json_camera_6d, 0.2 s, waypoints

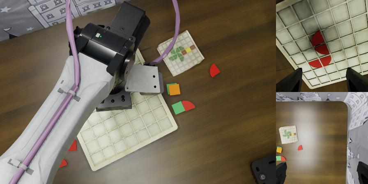R 292 -159 490, -17 -23 96, 94 -34 9, 90. L -51 -5 681, -2 21 98, 9 97 -20, 55. Camera 757, 0 -17 -99
{"right": {"position": [0.292, -0.159, 0.490], "rotation": [-0.306, -0.913, -0.271, 0.936, -0.340, 0.086], "gripper": 0.090}, "left": {"position": [-0.051, -0.005, 0.681], "rotation": [0.995, -0.086, 0.041, 0.093, 0.974, -0.205], "gripper": 0.055}}

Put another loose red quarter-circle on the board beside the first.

{"right": {"position": [0.292, -0.159, 0.490], "rotation": [-0.307, -0.912, -0.271, 0.936, -0.340, 0.087], "gripper": 0.090}, "left": {"position": [-0.055, -0.011, 0.663], "rotation": [0.995, -0.100, 0.031, 0.104, 0.978, -0.178], "gripper": 0.055}}
